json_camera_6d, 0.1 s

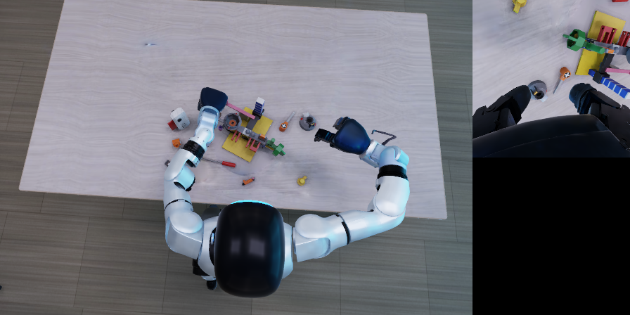R 262 -51 840, -33 1 94, -89 -32 -31, 43, tips -19 63 129, -18 115 127, -51 51 53. L -74 -157 979, -16 21 96, 43 -86 26, 12, tips 1 73 125, 1 90 129, 43 43 56. Camera 996, 0 -23 -97
{"right": {"position": [0.262, -0.051, 0.840], "rotation": [-0.301, 0.947, -0.116, -0.895, -0.323, -0.309], "gripper": 0.043, "thumb": [-0.019, 0.063, 0.129], "index": [-0.018, 0.115, 0.127], "middle": [-0.051, 0.051, 0.053]}, "left": {"position": [-0.074, -0.157, 0.979], "rotation": [-0.888, -0.457, -0.052, 0.430, -0.865, 0.259], "gripper": 0.012, "thumb": [0.001, 0.073, 0.125], "index": [0.001, 0.090, 0.129], "middle": [0.043, 0.043, 0.056]}}

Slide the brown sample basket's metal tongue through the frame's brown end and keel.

{"right": {"position": [0.262, -0.051, 0.840], "rotation": [-0.301, 0.947, -0.115, -0.895, -0.322, -0.309], "gripper": 0.050, "thumb": [-0.019, 0.064, 0.129], "index": [-0.018, 0.115, 0.127], "middle": [-0.051, 0.051, 0.053]}, "left": {"position": [-0.070, -0.154, 0.978], "rotation": [-0.885, -0.461, -0.062, 0.432, -0.864, 0.260], "gripper": 0.000, "thumb": [0.001, 0.072, 0.125], "index": [0.002, 0.091, 0.129], "middle": [0.043, 0.043, 0.056]}}
